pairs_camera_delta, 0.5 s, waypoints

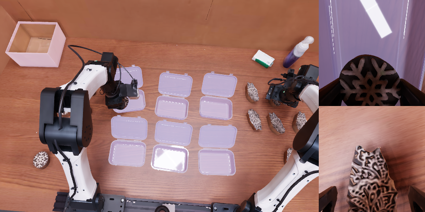R 514 -41 875, 13 2 99, 94 32 -13, 72. L -167 -18 850, 12 40 91, 13 90 -41, 55. Camera 803, 1 -41 -91

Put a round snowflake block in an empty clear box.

R: rotation rx=-0.3 ry=-0.2 rz=+0.1 grip=-4 | L: position x=-1 y=+2 z=+1 rotation rx=-0.6 ry=-0.4 rz=+0.0 grip=-35
